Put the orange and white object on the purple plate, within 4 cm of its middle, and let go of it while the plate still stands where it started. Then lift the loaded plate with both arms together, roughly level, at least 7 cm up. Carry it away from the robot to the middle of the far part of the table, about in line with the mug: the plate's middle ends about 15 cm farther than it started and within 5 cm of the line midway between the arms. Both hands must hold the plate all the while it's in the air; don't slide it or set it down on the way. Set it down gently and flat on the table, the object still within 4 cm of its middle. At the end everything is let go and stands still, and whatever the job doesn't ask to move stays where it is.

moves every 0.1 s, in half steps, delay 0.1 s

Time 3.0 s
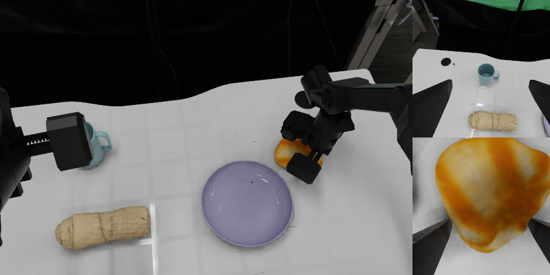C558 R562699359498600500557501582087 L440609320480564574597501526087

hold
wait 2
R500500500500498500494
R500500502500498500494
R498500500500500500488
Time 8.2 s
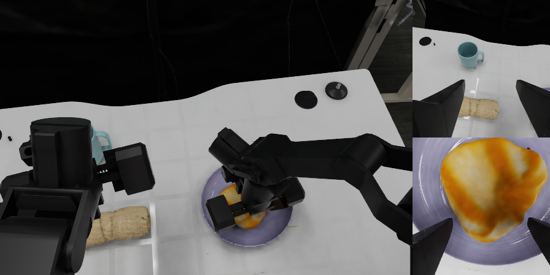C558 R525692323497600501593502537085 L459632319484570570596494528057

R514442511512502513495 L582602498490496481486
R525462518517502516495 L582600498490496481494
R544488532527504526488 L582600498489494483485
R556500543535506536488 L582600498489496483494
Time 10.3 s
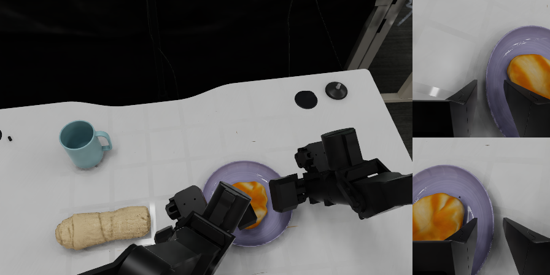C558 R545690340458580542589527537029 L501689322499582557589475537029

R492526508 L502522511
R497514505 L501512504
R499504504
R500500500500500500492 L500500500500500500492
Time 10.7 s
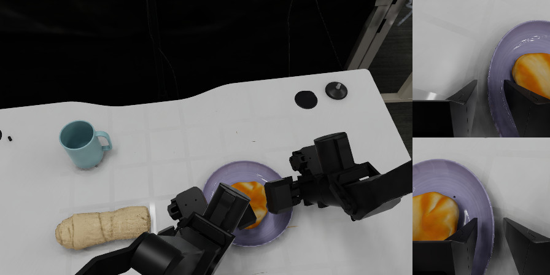C558 R543696342458580542589527537029 L501694323499582557589475538029

R500498502500500500492 L498500502500500500492
R500500500500500500485 L498500502500500500486
R500498502500500500489 L502498500500500500488
R500500500500500500491 L500500500500500502491
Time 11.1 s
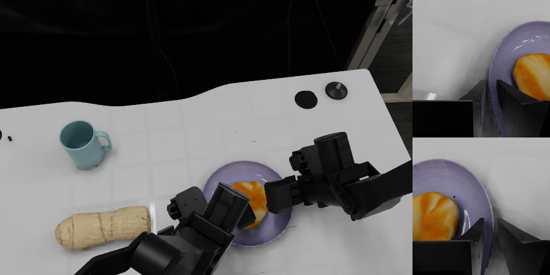C558 R543696342458580542589527537010 L501694323499582557589475538010

R500500502500500500494 L500500500500500500494
R500500500500500500495 L500500500500500500495
R500500500500500500495 L500500500500500500495
L500500500
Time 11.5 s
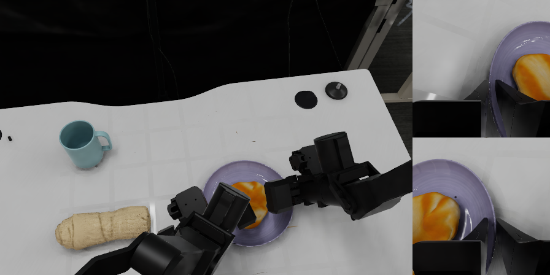C558 R543696342458580542589528537006 L501694323499582557589475538007

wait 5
R500480500 L500482500
R500462500 L498464500
R500436500 L500436500
R500420498 L498420500
R497418505 L495416505
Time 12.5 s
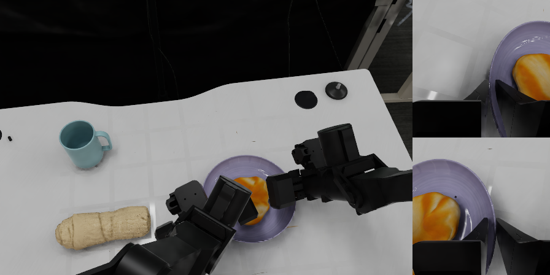C558 R543687341458580542589528537006 L501685323499582557589475538006

R492422510 L490422510
R478440526 L478440528
R467454538 L467454540
R453472557 L453474555
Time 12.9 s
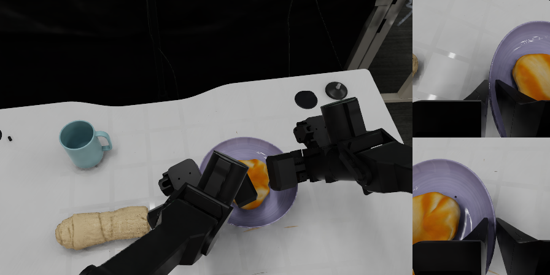C558 R541673345458581542589527537006 L498672327499582557589474538006

R445486566 L445486566
R441494571 L439496573500500502495
R439496573 L439496573
R439494575502500502494 L439496575
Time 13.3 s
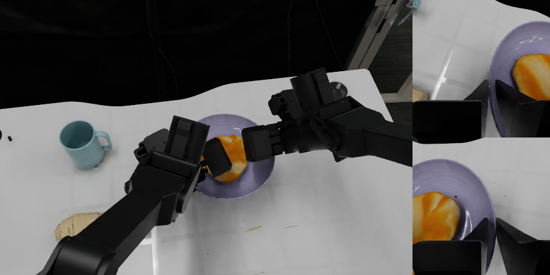C558 R530671358458581541589527537006 L487669340499582557589474538006

R437494574 L439496575
R444502570 L444502568502500500495
R449510563 L450510561
R463528549 L463532545
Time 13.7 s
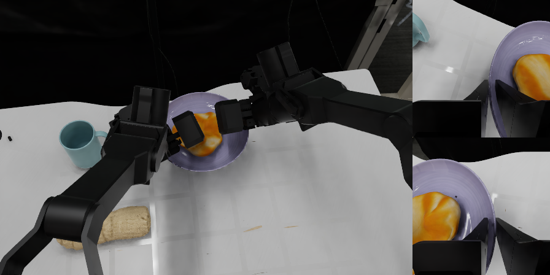C558 R519671371457580541588528537006 L476669352499582557589474538006

R471546537 L471546537
R483568521 L486568519
R493578513 L494582511
R501574504 L499576504
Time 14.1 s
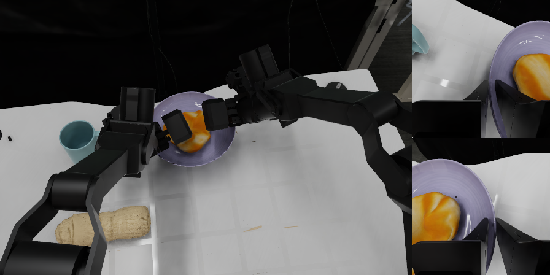C558 R512682378457580541588528537006 L470681360499582557589474538006

R502562502 L500564500
R500540502 L500542500
R500528502 L500526502
R502518502 L500520500
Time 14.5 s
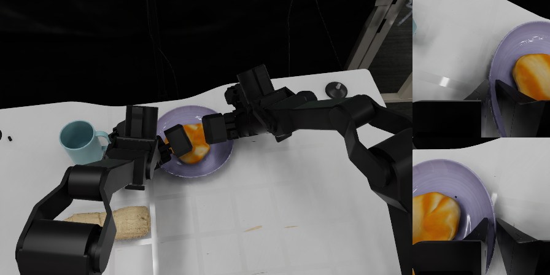C558 R512693378457581541588528537006 L470692360499582557589474538006

R500514502 L500518500
R502508502 L500510500
L502506498
hold
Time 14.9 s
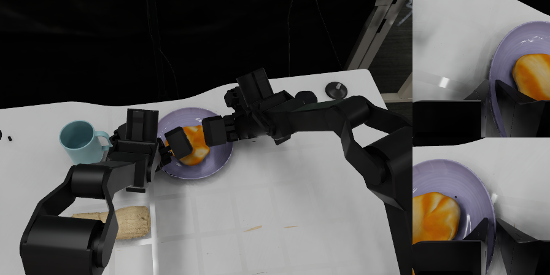C558 R512696378457580541588528537006 L470694360499582558589474538006

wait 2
R500500500500500500520 L500502498500500502520
R500500500500500500520 L500500500500500502520
R500500502500500500518 L500502498498500500517
R500500500
